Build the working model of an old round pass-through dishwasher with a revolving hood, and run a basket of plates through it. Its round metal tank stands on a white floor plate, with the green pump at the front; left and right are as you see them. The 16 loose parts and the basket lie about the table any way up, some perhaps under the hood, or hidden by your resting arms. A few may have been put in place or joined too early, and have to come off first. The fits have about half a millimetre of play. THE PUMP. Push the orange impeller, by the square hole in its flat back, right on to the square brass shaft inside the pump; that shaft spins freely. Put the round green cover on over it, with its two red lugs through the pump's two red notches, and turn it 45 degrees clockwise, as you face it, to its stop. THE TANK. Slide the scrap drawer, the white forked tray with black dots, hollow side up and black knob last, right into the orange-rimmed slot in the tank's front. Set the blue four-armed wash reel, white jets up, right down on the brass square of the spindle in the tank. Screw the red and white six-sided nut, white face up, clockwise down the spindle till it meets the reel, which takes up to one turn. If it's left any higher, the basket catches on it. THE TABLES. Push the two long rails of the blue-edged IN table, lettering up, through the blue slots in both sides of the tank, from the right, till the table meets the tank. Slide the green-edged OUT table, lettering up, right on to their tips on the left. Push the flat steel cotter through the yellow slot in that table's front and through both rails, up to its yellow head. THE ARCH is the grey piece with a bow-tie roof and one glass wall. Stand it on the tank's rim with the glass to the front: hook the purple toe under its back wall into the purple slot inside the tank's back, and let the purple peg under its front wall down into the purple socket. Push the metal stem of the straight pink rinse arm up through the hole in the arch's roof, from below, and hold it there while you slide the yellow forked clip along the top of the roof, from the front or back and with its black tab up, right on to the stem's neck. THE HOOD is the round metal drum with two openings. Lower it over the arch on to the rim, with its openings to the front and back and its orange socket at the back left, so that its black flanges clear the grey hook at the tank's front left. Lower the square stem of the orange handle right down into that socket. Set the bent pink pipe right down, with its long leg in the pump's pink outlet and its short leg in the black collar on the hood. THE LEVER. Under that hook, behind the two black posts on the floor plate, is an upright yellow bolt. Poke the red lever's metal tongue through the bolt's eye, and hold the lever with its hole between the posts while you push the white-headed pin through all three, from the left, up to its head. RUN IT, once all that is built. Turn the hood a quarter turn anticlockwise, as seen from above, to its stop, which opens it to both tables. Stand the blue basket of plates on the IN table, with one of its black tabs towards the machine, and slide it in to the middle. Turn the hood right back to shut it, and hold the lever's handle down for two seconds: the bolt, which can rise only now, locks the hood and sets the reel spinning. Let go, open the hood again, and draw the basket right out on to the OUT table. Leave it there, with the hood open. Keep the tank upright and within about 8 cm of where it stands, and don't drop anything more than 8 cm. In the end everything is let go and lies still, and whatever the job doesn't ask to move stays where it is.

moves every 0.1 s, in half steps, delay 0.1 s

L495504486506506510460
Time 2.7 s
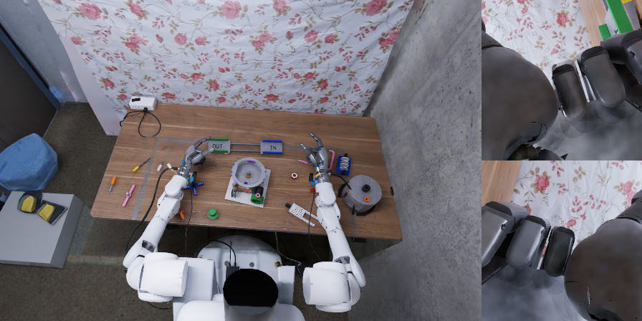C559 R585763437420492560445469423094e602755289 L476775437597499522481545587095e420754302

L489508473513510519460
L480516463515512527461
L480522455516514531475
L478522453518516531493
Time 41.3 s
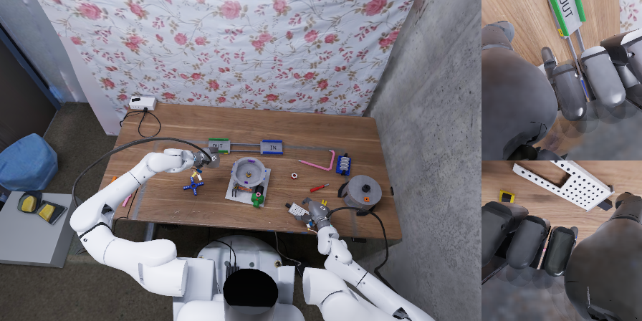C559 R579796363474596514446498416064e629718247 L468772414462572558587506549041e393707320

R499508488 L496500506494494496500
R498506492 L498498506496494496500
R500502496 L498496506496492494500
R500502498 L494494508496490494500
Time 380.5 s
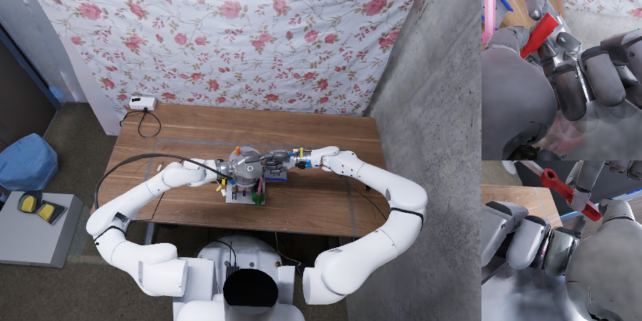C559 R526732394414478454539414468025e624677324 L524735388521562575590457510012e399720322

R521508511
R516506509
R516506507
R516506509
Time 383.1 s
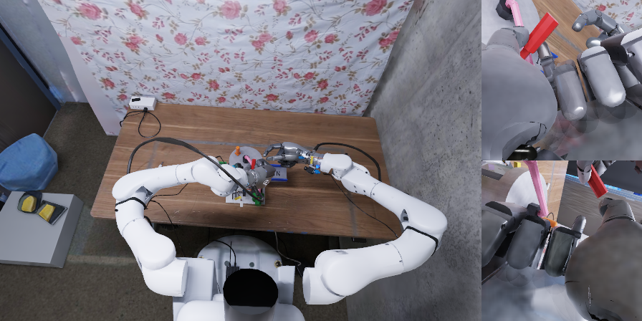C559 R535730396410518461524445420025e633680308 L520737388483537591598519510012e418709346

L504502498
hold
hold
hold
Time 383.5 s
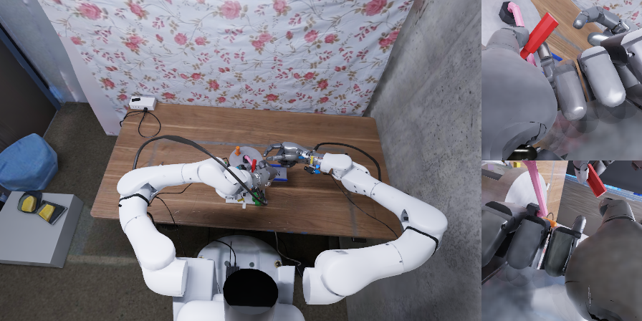C559 R535730396410518461524445420025e633680308 L520737388480532593596526511012e422707349

hold
R480502493
R463506488502498502500
R461506482
R469508483
R473506487
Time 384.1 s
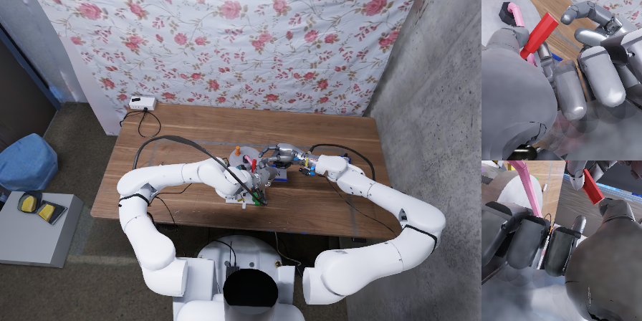C559 R529730394409517461524446419025e632680309 L520737388481532593596526511012e422707349

R475508487
R481506489
R486506491e493488512
R486506491e493486514
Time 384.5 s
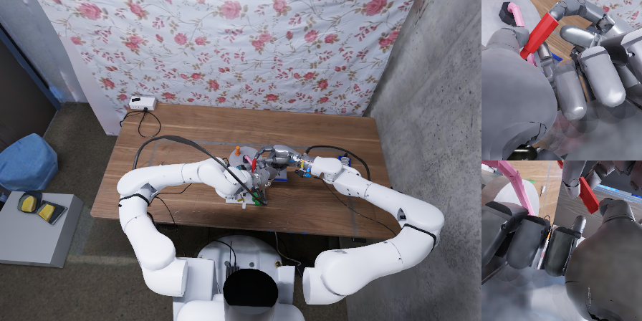C559 R525731393410517461524446420025e632680310 L520737388481532593596526511012e422707349

R486504493
R486502493
R488500493
R494500496
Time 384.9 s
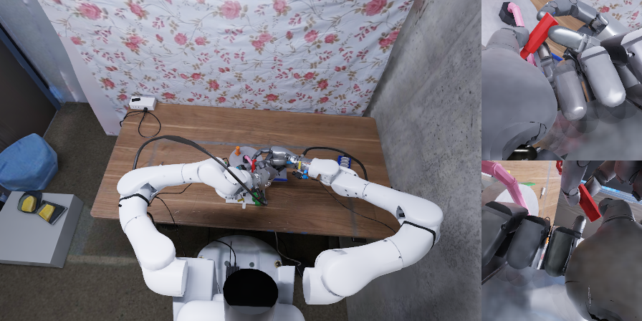C559 R523732391410517461524446420025e631678312 L520737388481532593596526511012e422707349

R496502498
R498500498500498500473
R498502498500498500473
R498502500500500500490
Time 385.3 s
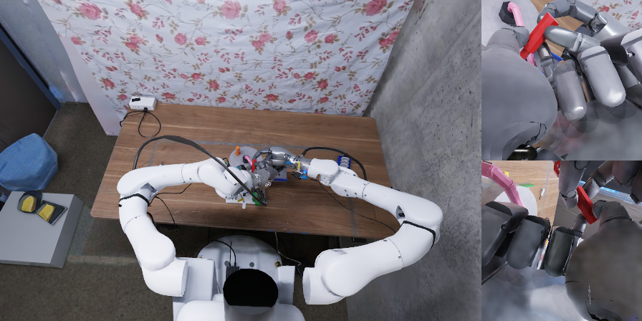C559 R523731391410517461525446420012e631678312 L520737388481532593596526511012e422707349

R498502500500500500490
R500502500500500500490
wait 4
L500500500500500500519
L500500500500500500519
L500498500500500500511
hold
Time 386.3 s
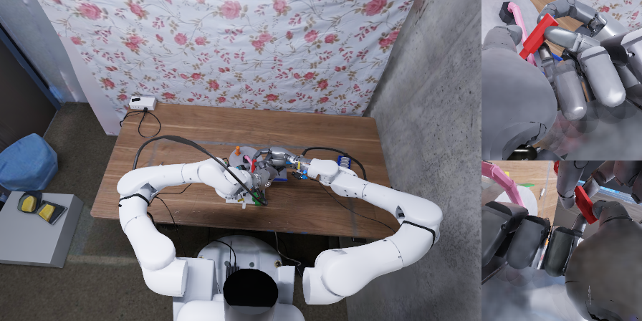C559 R523732391410517461525446420012e631679312 L520737388481532593596526511023e422707349

hold
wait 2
L505492482
L508488466
L512488461
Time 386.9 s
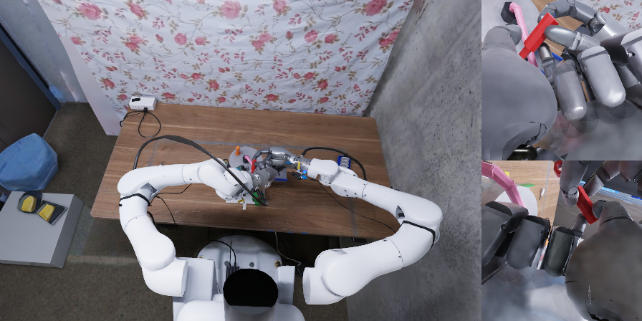C559 R523732391410517461525446420012e631679312 L520736386480532592596527512025e422706349

L507492478e494466506
L505494482e492458506
L501492484
L503496482
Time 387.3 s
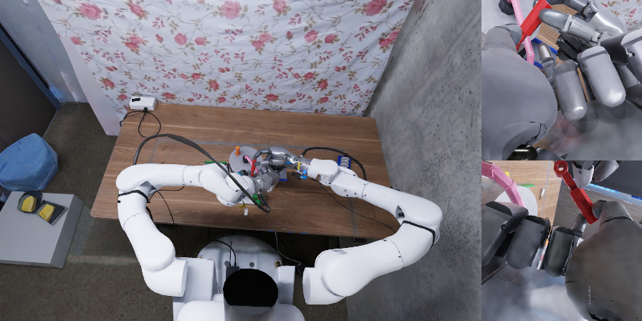C559 R523732391410517461525446420012e631679312 L522734381480532593596526511025e422701351

L505496484
L505496484e496464504
L505494484e494456504
L499494488
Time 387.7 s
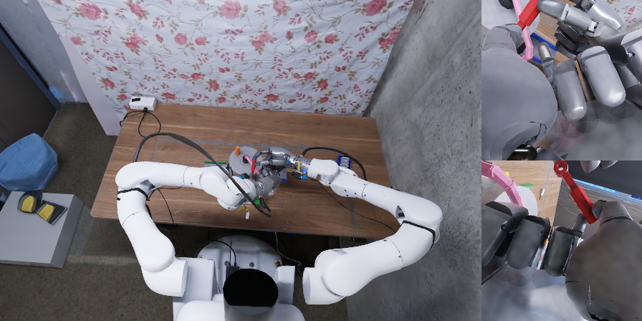C559 R523732391410517461525446420012e631679312 L523734378481533592596526511025e423699352

L500498490
L502500494
Le498482500
Le496482500
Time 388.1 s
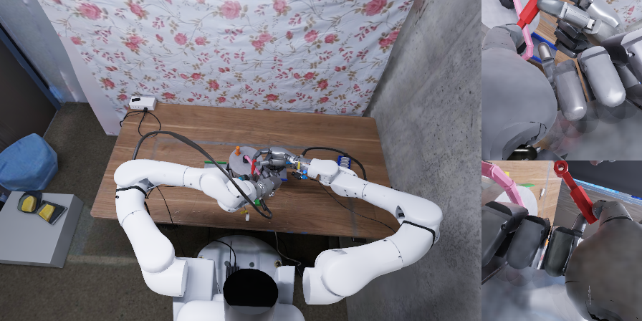C559 R523732391410517461525446420012e631679312 L523733376481532593596526511025e423695352

hold
hold
hold
hold
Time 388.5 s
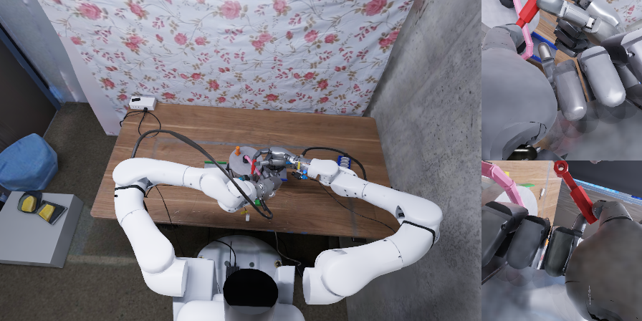C559 R523732391410517461525446420012e631679312 L523733376481532593596526511025e421693351

L488506501490502492500
L476510499479504485500
L460512504475502479500
L458514504473502477500
L452518504473500475500
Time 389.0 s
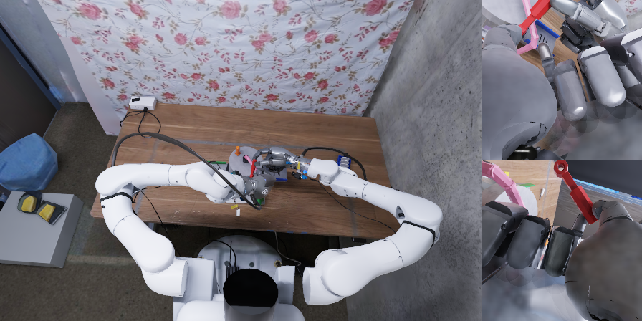C559 R523732391410517461525446420012e631679312 L519735375489547587599516504025e409694343

L450518506475496473500
L444522509477490471500
L444526509481486471500
L444530507485482471500
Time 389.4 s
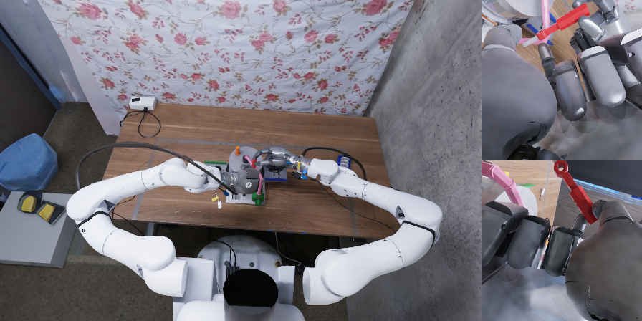C559 R523732391410517461525446420012e631679312 L510738376500563578600495504025e394695325

L448532500487478473500
L448532500487476473500
L450532498489478473500
L448534498488476469500e490582384
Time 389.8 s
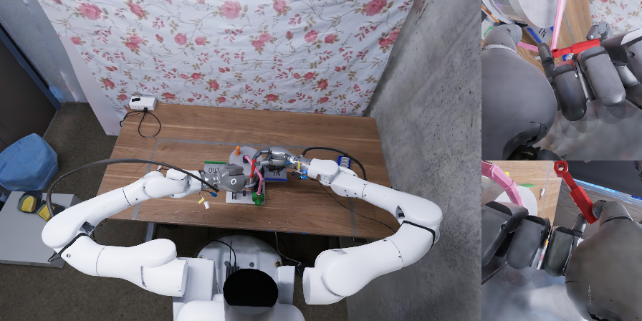C559 R523732391410517461525446420012e631679312 L502742377503568573596477518025e386694306

L440534499486470461500e498636366
L428536501484464455500e509668343
L404538507482456449500e515670319
L381544516479448447500e525650305
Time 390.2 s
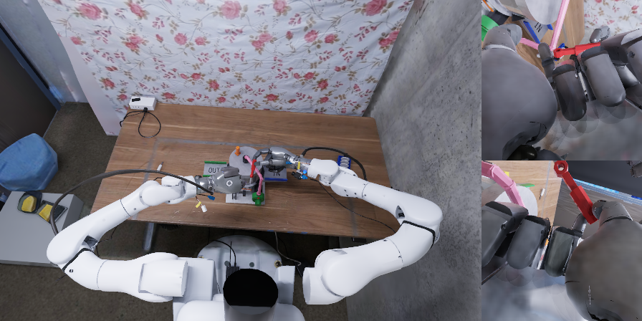C559 R523732391410517461525446420012e631679312 L502744375510570571590464523025e386707295

L369554516476446451500e533620306
L376558510476450455500e536584332
L414550502482464465500
L446532501486474469500
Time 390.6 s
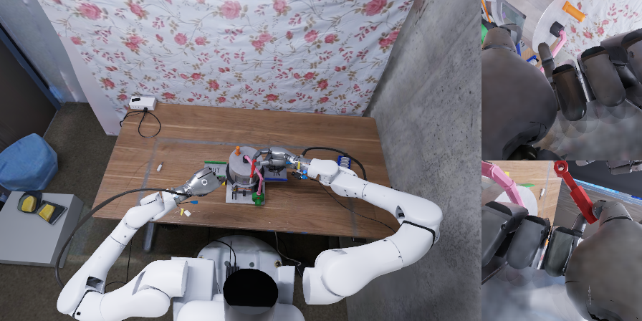C559 R523732391410517461525446420012e631679312 L484751378513574566565443551025e391728268

L450530502487474471500
L450530502489476471500
L454530500488476469500
L452532502488476469500
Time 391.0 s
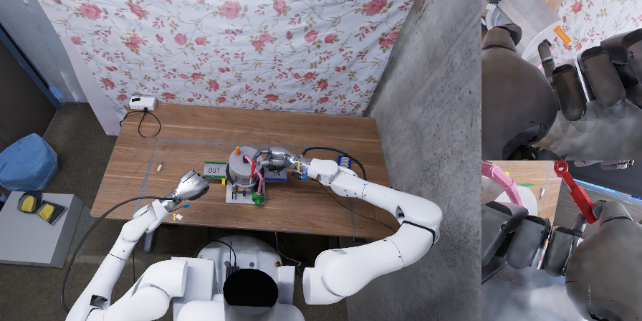C559 R523732391410517461525446420012e631679312 L474755378519575563542436564025e398733255

L454530500488476469500
L454530500488476469500
L454532500488476469500
L454532500487476471500
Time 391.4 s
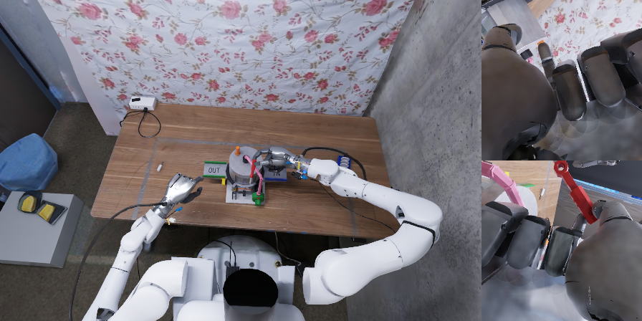C559 R523732391410517461525446420012e631679312 L467759379525574562518433572025e404737247

L454530500487476471500
L456528500488476469500
L456532500490476468500
L456532500489478471500
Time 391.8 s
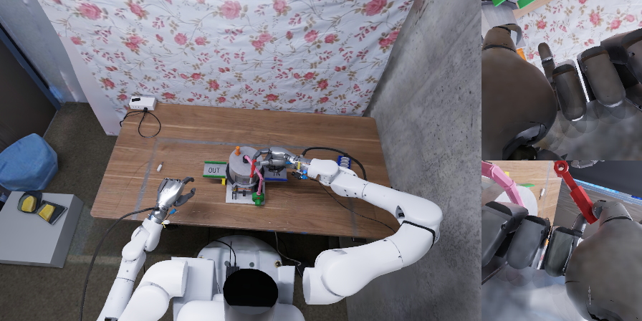C559 R523732391410517461525446420012e631679312 L457764380532572561488439578025e411740240

L454530500489478471500
L454528500489476471500
L456530500488476469500
L458532500488476469500
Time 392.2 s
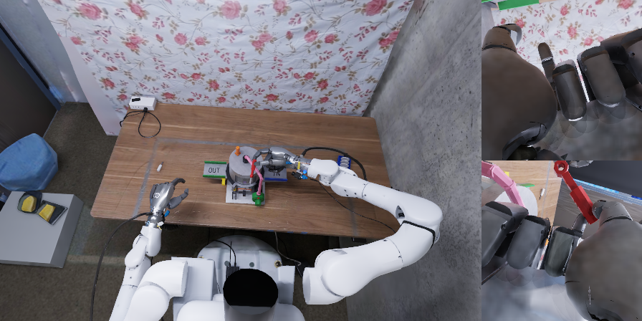C559 R523732391410517461525446420012e631679312 L448768381538569562463450578025e418743237

L456532504489476471500
L454530510489474473500
L455530516489474475500
L455532528487472477500
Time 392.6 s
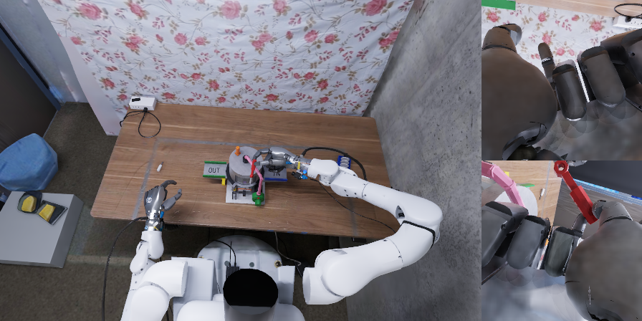C559 R523732391410517461525446420012e631679312 L439774382540565564440466572025e426746235

L456534536485470481500
L462530546487470487500
L467528554488472491500
L478518543490480494500
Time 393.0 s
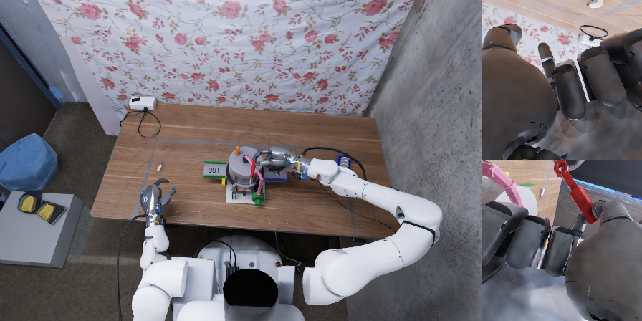C559 R523732391410517461525446420012e631679312 L429781390533568565423480560025e434752239

L478516545492480494500
L472526551488476495500
L478524545490480494500
L478520547490480494500
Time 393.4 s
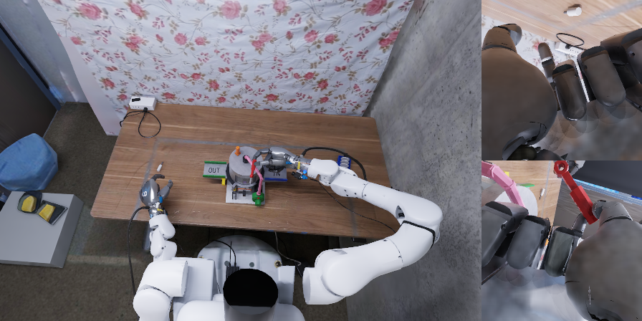C559 R523732391410517461525446420012e631679312 L423786399525573564413487548025e440759249

L470530551486474495500
L478522547490480494500
L484520545492482494500
L478524539490480494500
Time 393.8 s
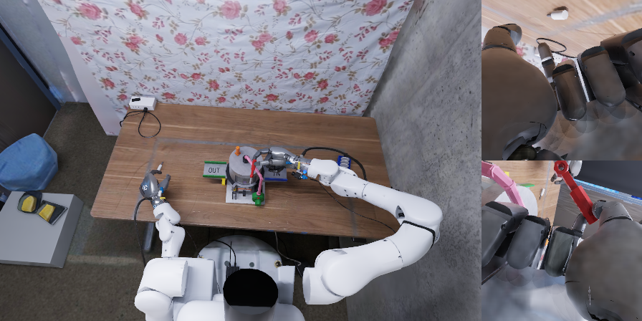C559 R523732391410517461525446420012e631679312 L417791408517578561406493535025e444763262

L484520539492484494500
L488514533494488496500
L493510518496492498500
L495510516496494498500
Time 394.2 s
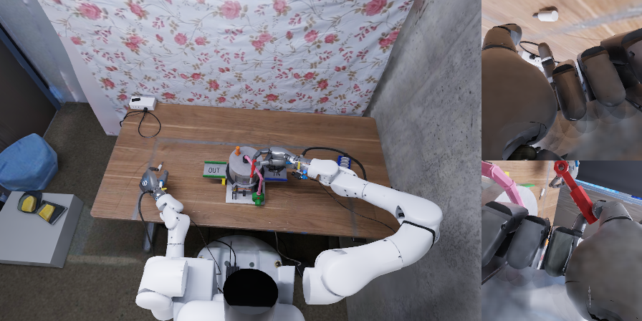C559 R523732391410517461525446420012e631679312 L413795414512580558403497525025e448765273

L493512514496494498500e499500528
L493510514496494498500
L495508512496494498500
L495508512498494498500
